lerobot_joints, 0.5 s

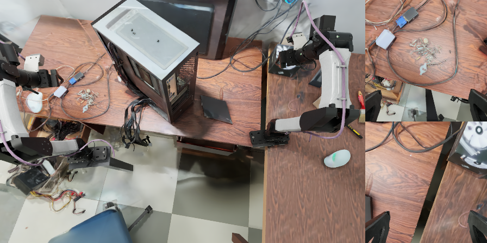R joints -11 75 88 -79 -6 -14, 273 -511 283, 41 2 -91, 7 -100 0, 80. L joints 13 75 90 -80 6 10, 274 518 292, 43 -1 -90, 2 -100 2, 90. Camera -192 -10 959, 32 -2 -95, -10 -99 -1
{"right_j1.pos": -11.0, "right_j2.pos": 75.3, "right_j3.pos": 87.9, "right_j4.pos": -79.0, "right_j5.pos": -5.7, "right_j6.pos": -13.7, "right_grip.pos": 90, "left_j1.pos": 12.8, "left_j2.pos": 75.2, "left_j3.pos": 89.8, "left_j4.pos": -79.6, "left_j5.pos": 6.5, "left_j6.pos": 10.1, "left_grip.pos": 100}

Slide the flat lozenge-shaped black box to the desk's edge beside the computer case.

{"right_j1.pos": 6.7, "right_j2.pos": 71.9, "right_j3.pos": 74.0, "right_j4.pos": -74.8, "right_j5.pos": -4.3, "right_j6.pos": -35.6, "right_grip.pos": 90, "left_j1.pos": 12.8, "left_j2.pos": 75.2, "left_j3.pos": 89.8, "left_j4.pos": -79.6, "left_j5.pos": 6.5, "left_j6.pos": 10.1, "left_grip.pos": 100}
